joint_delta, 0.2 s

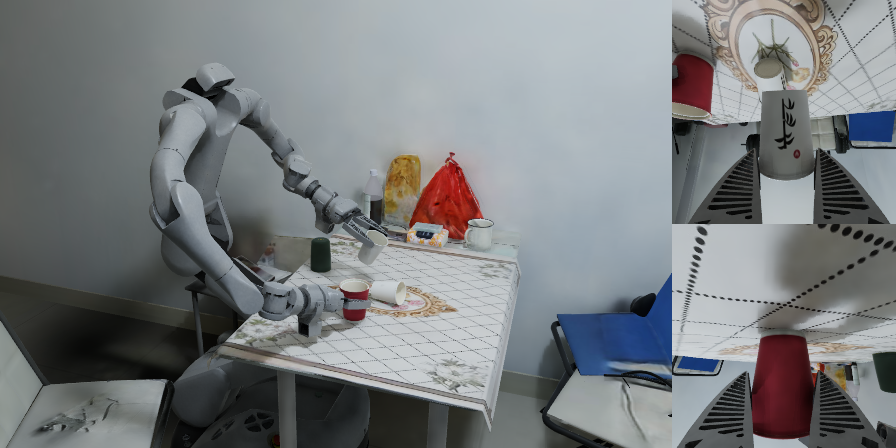R joints -19 -65 -105 -79 -120 -37 -35, 475 -106 62, 32 88 -34, -94 34 -1, 87. L joints 74 56 37 -148 120 -25 -57, 486 76 182, 88 -21 -43, 23 97 0, 75. Camera 958 -1612 868, -32 88 -34, 94 34 0

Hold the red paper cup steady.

R500499499499499502500497 L500470558521609533538496
